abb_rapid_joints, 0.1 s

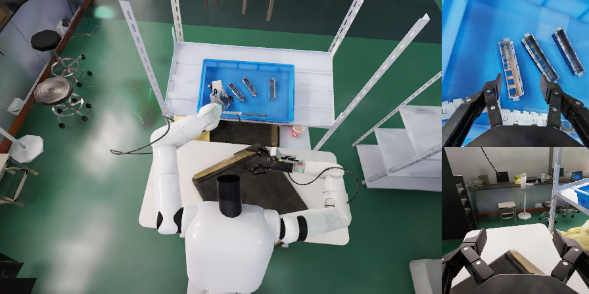R joints 61 -35 -16 73 -42 -87 10, 352 -62 364, 16 98 -12, 99 -16 -4, 96. L joints -128 77 71 -78 129 79 -162, 708 47 391, 78 -15 -61, 3 -96 28, 58. Camera -169 45 1423, 48 1 -88, 6 -100 2
T_ROB_R: MoveAbsJ [60.8,-35.3,-16.2,73.3,-42.2,-86.7,10.1], vmax, fine, tool0;
T_ROB_R: g_MoveTo 95.8;
T_ROB_L: MoveAbsJ [-127.9,77.0,71.0,-77.6,129.0,79.3,-161.9], vmax, fine, tool0;
T_ROB_L: g_MoveTo 58.4;

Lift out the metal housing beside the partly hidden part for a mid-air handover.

T_ROB_L: MoveAbsJ [-128.6,82.2,73.7,-74.6,132.6,81.7,-167.8], vmax, fine, tool0;
T_ROB_L: g_MoveTo 57.5;
